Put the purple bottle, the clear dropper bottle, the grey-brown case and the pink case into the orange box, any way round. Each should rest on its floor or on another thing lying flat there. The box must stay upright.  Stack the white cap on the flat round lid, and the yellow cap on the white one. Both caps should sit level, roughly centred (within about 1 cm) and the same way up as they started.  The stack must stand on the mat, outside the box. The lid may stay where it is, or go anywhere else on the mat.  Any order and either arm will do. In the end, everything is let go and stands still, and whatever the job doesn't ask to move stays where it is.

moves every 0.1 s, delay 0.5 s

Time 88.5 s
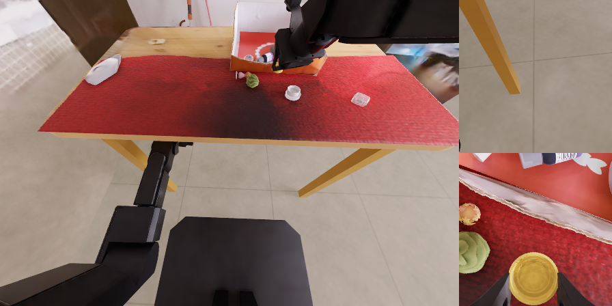C560 R535557352481583553595502531030e606496295 L445624355497550587599515495099e432605237

R513502489
R505504492
R502506494
R503509494
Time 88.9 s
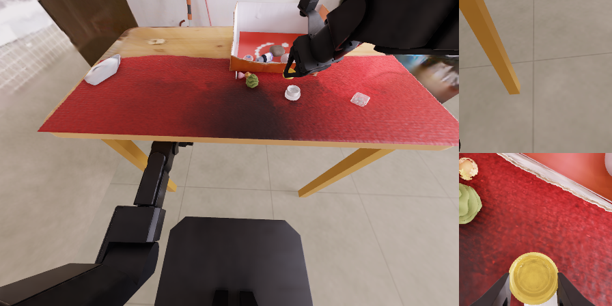C560 R541557346475582551590501543030e616496287 L445624355497550587599515495099e432605237

R504510494
R504509494
R504508495
R504509494
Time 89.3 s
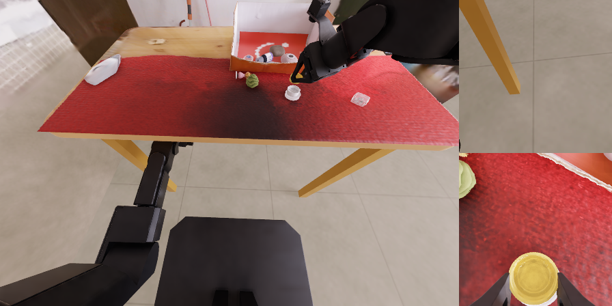C560 R544558343473582551589500546030e620497283 L445624355497550587599515495099e432605237

R503507495
R502504495
R502501496
R502501496
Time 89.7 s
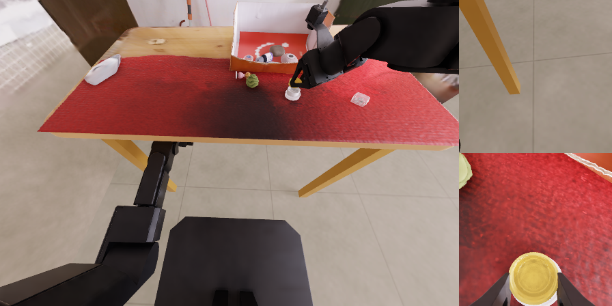C560 R545561342473582551589500546030e621498283 L445624355497550587599515495099e432605237

R502501496
R502501496
R502501497
R501501498
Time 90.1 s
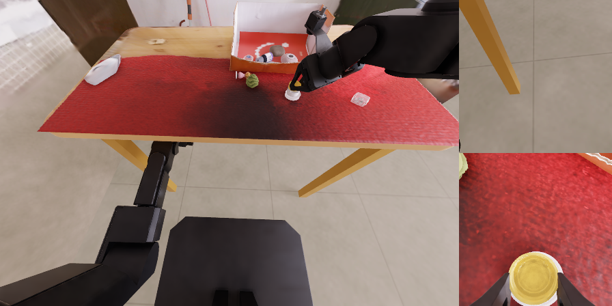C560 R545563342473582551589500546030e621499283 L445624355497550587599515495099e432605237

hold
hold
R500496499
R501490500
R500480500
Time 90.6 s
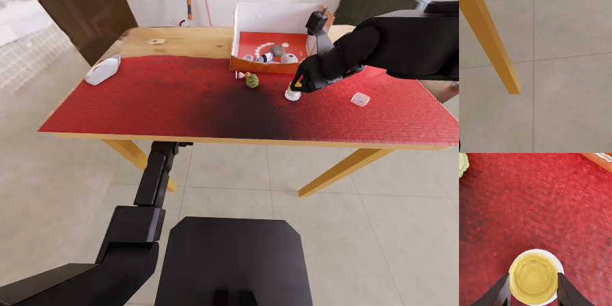C560 R545563341473582551589500546030e621499283 L445624355497550587599515495099e432605237

R499469502
R486470508
R474476513503499502490
R462486514
R458488518
R459491519e468505528
